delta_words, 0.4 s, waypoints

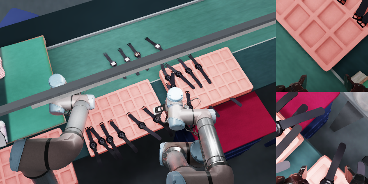R 180 1527 600, 0 100 0, -38 0 -92, 76. L -388 1525 701, 3 100 9, -37 9 -92, 76. Camera 1622, 0 89 45, 100 0 0

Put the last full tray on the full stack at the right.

R right 1 down 78 near 3 tipaway 0 close 1 L down 79 near 1 tipaway 0 close 1
